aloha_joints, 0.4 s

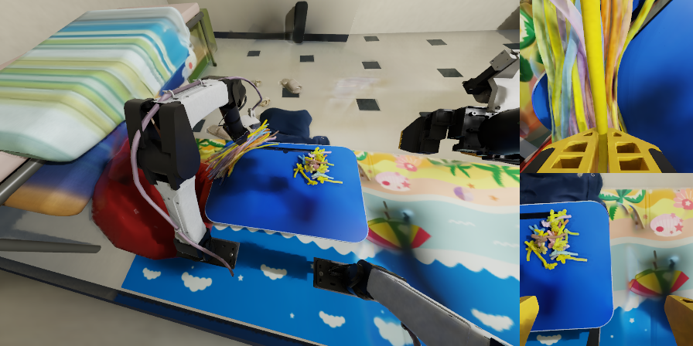R joints -13 77 98 -85 -5 -10, 273 -279 311, 45 0 -89, -3 -100 -1, 94. L joints -4 122 102 -67 0 39, 420 199 80, 4 0 -100, -68 -73 -3, 4. Camera 48 7 562, 43 15 -89, 17 -98 -8
[-0.077, 2.129, 1.772, -1.174, 0.003, 0.672, 0.04, -0.234, 1.348, 1.713, -1.476, -0.095, -0.178, 1.00]

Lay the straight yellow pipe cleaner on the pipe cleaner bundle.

[-0.068, 2.172, 1.726, -1.140, 0.007, 0.655, 0.00, -0.234, 1.348, 1.713, -1.476, -0.095, -0.178, 1.00]
